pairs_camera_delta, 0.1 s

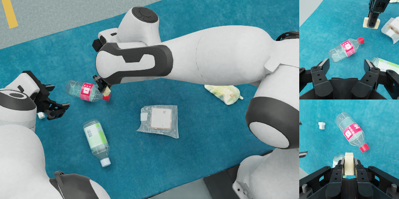R -140 -41 1099, -39 51 76, 73 -33 60, 16. L -283 -7 1077, 44 -11 89, 67 71 -24, 70. Camera 1191, -1 -29 -96

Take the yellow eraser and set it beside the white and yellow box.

R: position x=-28 y=-2 z=-4 rotation rx=-5.0 ry=-6.5 rz=+9.8 grip=-16 | L: position x=+14 y=-15 z=-13 rotation rx=+5.2 ry=+9.3 rz=+10.2 grip=+1
